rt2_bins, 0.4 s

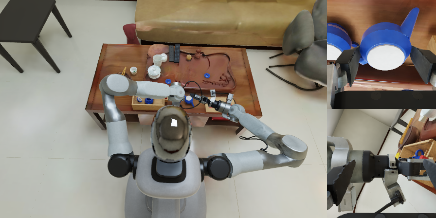R 461 -130 208, 37 93 1, 42 -15 -89, 85. L 509 -53 58, 41 -8 -91, 1 100 -9, 62. Camera -157 22 1176, 47 1 -88, 4 -100 1

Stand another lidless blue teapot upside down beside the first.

0 128 128 128 128 128 128 20 128 128 119 128 128 128 116
